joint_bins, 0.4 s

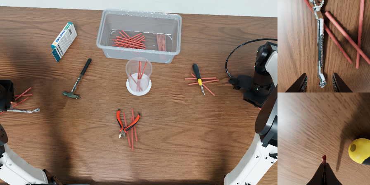R joints -18 123 89 -65 19 -66, 330 -417 46, -23 -26 -94, 76 -66 -1, 2. L joints 32 111 80 -60 -1 -56, 286 453 71, -1 -1 -100, 100 2 -1, 29. Camera 1 -2 858, 40 1 -91, 4 -100 0

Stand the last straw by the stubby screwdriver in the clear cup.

158 89 132 115 103 206 0 128 128 128 128 128 128 76
